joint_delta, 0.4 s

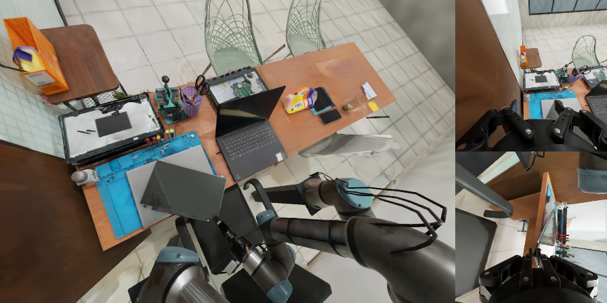R joints 174 -50 129 -202 -143 140, 136 112 31, 83 24 -51, 48 14 86, 13. L joints -47 -51 -108 -85 66 -136, 380 429 462, 56 -3 -83, -9 -100 -3, 88. Camera 268 168 716, 16 -32 -93, -44 -87 22

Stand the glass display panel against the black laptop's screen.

R520489485573480558487
